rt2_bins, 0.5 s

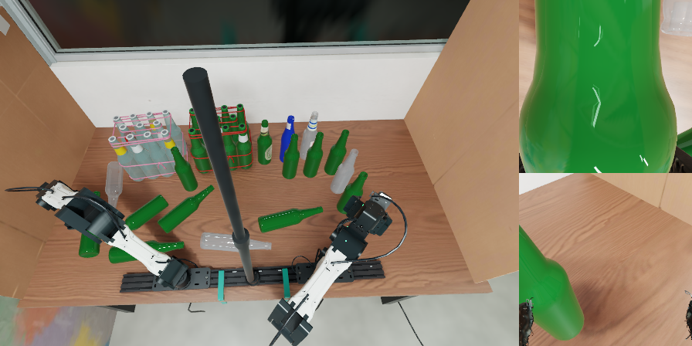R 163 -406 218, 66 -62 -42, -69 -73 1, 91. L 205 608 73, -4 5 -100, 19 -98 -5, 63. Camera -200 -23 1008, 55 -1 -84, -4 -100 -1

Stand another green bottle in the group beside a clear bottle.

0 128 128 128 128 128 128 4 128 128 129 128 127 129 194
